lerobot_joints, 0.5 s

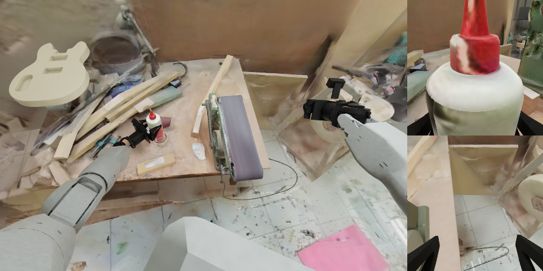R joints -44 -38 58 88 -73 -36 -27, 739 -111 394, 71 26 -65, 33 -94 -1, 78. L joints 9 31 -5 -33 43 -40 49, 572 534 145, 95 -32 -2, -32 -95 0, 60. Torso joints -96. Base. Head 24 58. Camera 128 78 969, 49 21 -85, 40 -92 0
{"right_j1.pos": -43.8, "right_j2.pos": -38.0, "right_j3.pos": 58.3, "right_j4.pos": 88.4, "right_j5.pos": -72.7, "right_j6.pos": -35.6, "right_j7.pos": -26.8, "right_grip.pos": 87, "left_j1.pos": 8.7, "left_j2.pos": 30.9, "left_j3.pos": -5.0, "left_j4.pos": -32.6, "left_j5.pos": 42.9, "left_j6.pos": -40.5, "left_j7.pos": 49.4, "left_grip.pos": 67, "t1.pos": -95.8, "forward.pos": 0.0, "left.pos": 0.0, "turn_left.pos": 0.0, "pan.pos": 24.2, "tilt.pos": 57.8}

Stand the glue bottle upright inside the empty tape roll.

{"right_j1.pos": -43.8, "right_j2.pos": -38.0, "right_j3.pos": 58.3, "right_j4.pos": 88.4, "right_j5.pos": -72.7, "right_j6.pos": -35.6, "right_j7.pos": -26.8, "right_grip.pos": 88, "left_j1.pos": 11.7, "left_j2.pos": 29.5, "left_j3.pos": -5.3, "left_j4.pos": -26.4, "left_j5.pos": 43.3, "left_j6.pos": -43.2, "left_j7.pos": 52.4, "left_grip.pos": 61, "t1.pos": -95.8, "forward.pos": -0.1, "left.pos": 0.0, "turn_left.pos": 0.0, "pan.pos": 24.2, "tilt.pos": 57.8}
